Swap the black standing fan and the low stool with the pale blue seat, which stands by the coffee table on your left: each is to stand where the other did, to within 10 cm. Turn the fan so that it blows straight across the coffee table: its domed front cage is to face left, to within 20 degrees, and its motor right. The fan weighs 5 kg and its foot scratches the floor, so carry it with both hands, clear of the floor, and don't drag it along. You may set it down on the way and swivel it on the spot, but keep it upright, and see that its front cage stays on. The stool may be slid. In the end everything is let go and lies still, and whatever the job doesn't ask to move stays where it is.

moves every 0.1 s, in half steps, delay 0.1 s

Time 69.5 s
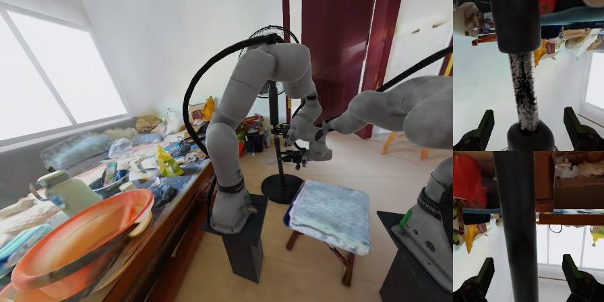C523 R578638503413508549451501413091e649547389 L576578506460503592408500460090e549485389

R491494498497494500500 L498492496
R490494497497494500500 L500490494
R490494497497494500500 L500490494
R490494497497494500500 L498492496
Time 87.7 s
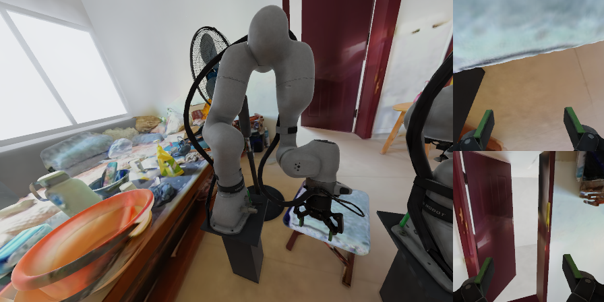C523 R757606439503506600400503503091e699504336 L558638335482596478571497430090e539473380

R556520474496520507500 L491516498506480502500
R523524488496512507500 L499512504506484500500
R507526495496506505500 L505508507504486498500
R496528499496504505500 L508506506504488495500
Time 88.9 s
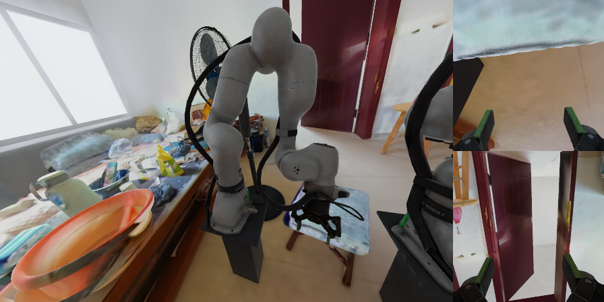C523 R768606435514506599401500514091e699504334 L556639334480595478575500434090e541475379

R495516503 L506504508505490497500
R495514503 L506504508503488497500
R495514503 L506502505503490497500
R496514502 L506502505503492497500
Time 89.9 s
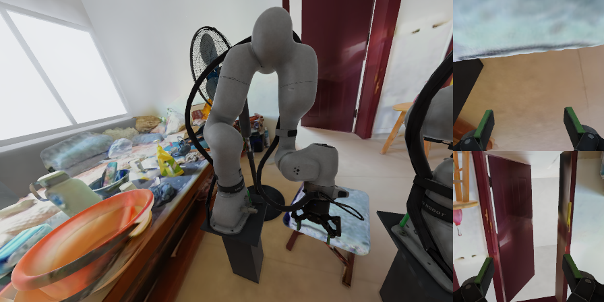C523 R767607435515507599401500515091e700505334 L556640334481596478576500435090e542475378

R498506499 L503502505503494497500
R498504499 L503502505503494497500
L502502504501494498500
hold
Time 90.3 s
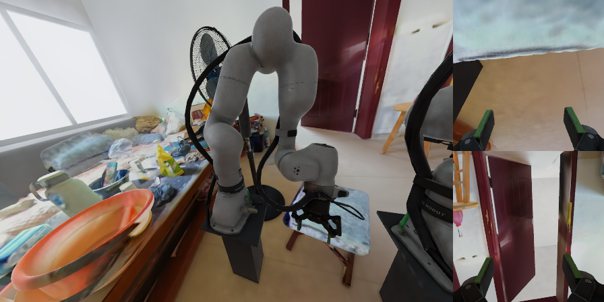C523 R767608435515507599401499515091e700505334 L557640334482596478577500436090e542475378

hold
hold
hold
hold
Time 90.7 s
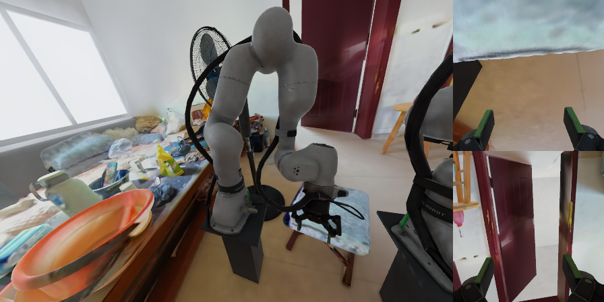C523 R767608435515507599401498516091e700505334 L557640334482596478578500437090e542475378

hold
hold
hold
hold
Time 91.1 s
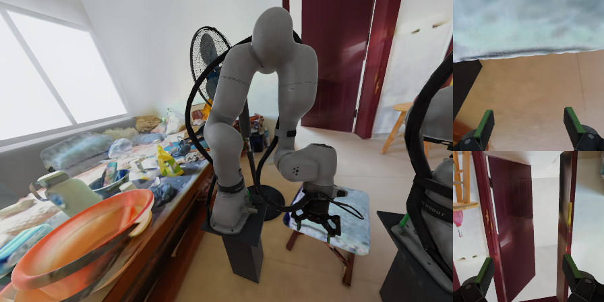C523 R767608435515507599401499515091e700505333 L557640335483596478578500438090e542475378

hold
L501514498
L501530498500502500500
L503558497500504500500
L504582493500506500500
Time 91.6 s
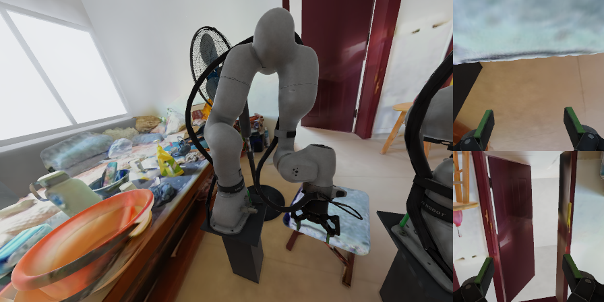C523 R767608435515507599401499515091e700505333 L556642335483596479579500438090e544477377

L512596495499508502500
L517604499497508500500
L523584507497508500500
L526562512497508500500
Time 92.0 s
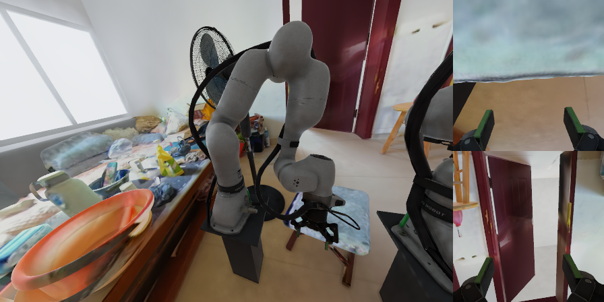C523 R767608435515507599401499515091e700505333 L557653336483596480579501438090e552486375

L522536511497508500500
L520518507497508500500
L518508507498508499500
L516504509497508500500
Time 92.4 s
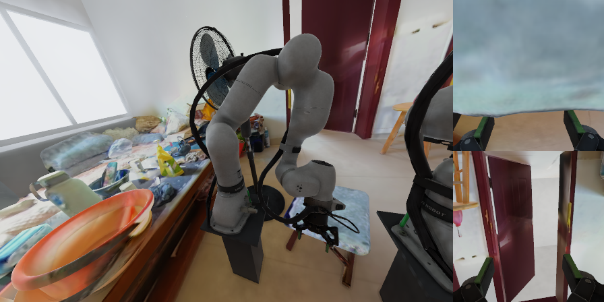C523 R767608435515507599401499515091e700505333 L559658338483596479578501438090e557492376

L520502517497508500500
L522502521497508500500
L525502529496508502500
L527502536497508503500
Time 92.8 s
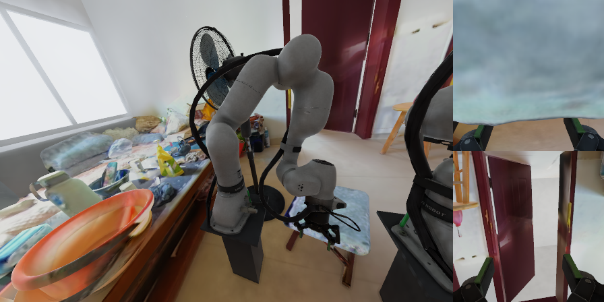C523 R767608435515507599401499515091e700505333 L562659340484597480578500438090e557492377

L529500546496510505500
L534500553497512503500
L545500567500514500500
L554498578501514498500
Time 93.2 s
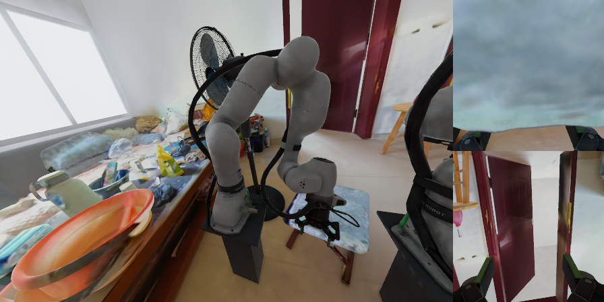C523 R767608435515507599401499515091e700505333 L564659344483596479578500437090e557492380

L562496587504514495500
L568494593505514494500
L573492599506516492500
L575492603509516492500
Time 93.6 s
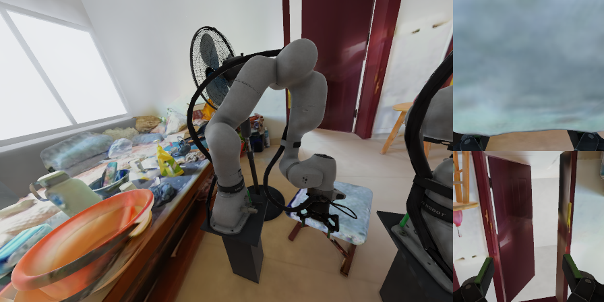C523 R767608435515507599401499515091e700505333 L570660353484597482575500434090e556492383

L579490607509516492500
L581490609511516491500
L582490610511516491500
L584490608512516492500
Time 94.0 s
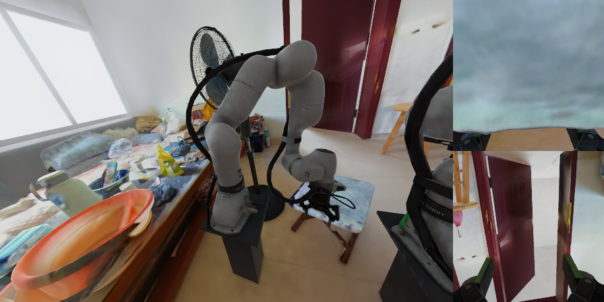C523 R767608435515507599401499515091e700505333 L580660366489599487572499431090e555492385

L584492608512516492500
L585492604512516492500
L585494604512514492500
L586496602511514493500
